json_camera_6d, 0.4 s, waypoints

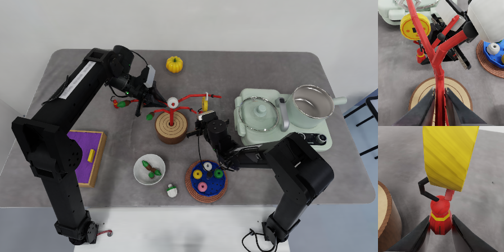R 48 -33 822, -33 -55 77, 94 -30 19, 22. L -87 -76 683, 74 38 55, -10 88 -47, 8. Camera 770, 4 -46 -89
{"right": {"position": [0.048, -0.033, 0.822], "rotation": [-0.126, -0.778, -0.616, 0.936, -0.299, 0.186], "gripper": 0.022}, "left": {"position": [-0.087, -0.076, 0.683], "rotation": [0.664, -0.291, -0.689, -0.099, 0.879, -0.466], "gripper": 0.008}}

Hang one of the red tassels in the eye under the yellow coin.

{"right": {"position": [0.054, -0.031, 0.830], "rotation": [-0.128, -0.777, -0.616, 0.929, -0.311, 0.199], "gripper": 0.011}, "left": {"position": [-0.089, -0.072, 0.691], "rotation": [0.697, -0.280, -0.660, -0.095, 0.876, -0.472], "gripper": 0.000}}
